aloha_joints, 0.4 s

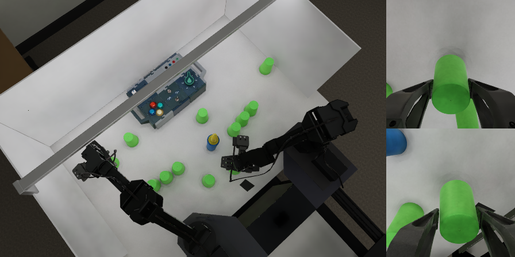R joints 69 10 36 -1 45 117, 108 -1 102, -1 -2 -100, -72 -69 1, 50. L joints 12 36 -9 0 64 -77, 476 402 94, -2 -1 -100, 100 0 -2, 51. Camera 120 227 1275, 19 -16 -97, -64 -77 0
[0.215, 0.627, -0.159, -0.001, 1.124, -1.352, 0.73, 1.211, 0.179, 0.637, -0.024, 0.780, 2.047, 0.72]

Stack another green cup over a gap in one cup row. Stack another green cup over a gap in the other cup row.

[0.212, 0.602, -0.170, 0.002, 1.131, -1.357, 0.14, 1.202, 0.165, 0.619, -0.022, 0.793, 2.052, 0.12]
